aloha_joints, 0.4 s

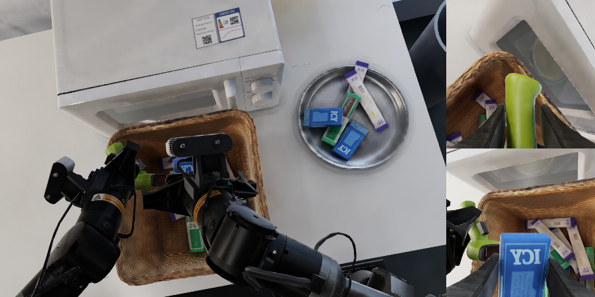R joints 53 84 -86 -12 63 64, 251 -6 312, 47 34 -81, -2 -92 -40, 44. L joints -43 80 -66 37 55 -114, 309 116 256, 67 -3 -74, 57 -62 54, 31. Camera 158 -104 889, 22 6 -97, -16 -98 -10
[-0.758, 1.401, -1.152, 0.646, 0.964, -1.982, 0.31, 0.924, 1.460, -1.494, -0.205, 1.099, 1.111, 0.44]

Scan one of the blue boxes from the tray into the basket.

[-0.758, 1.401, -1.152, 0.646, 0.964, -1.982, 0.00, 0.991, 1.374, -1.299, -0.276, 1.012, 1.222, 0.40]
